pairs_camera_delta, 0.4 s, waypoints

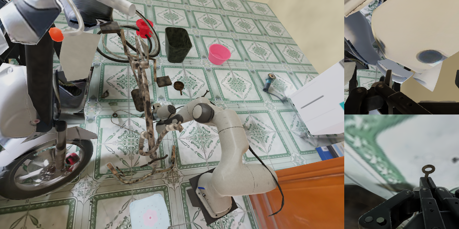R -214 40 1318, -62 22 75, -32 80 -50, 5. L -845 133 194, -32 3 95, -92 22 -32, 87. Camera 1218, 19 -48 -86

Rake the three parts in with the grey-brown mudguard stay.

R: position x=+116 y=+12 z=+15 rotation rx=+0.6 ry=-2.4 rz=-15.2 grip=-4
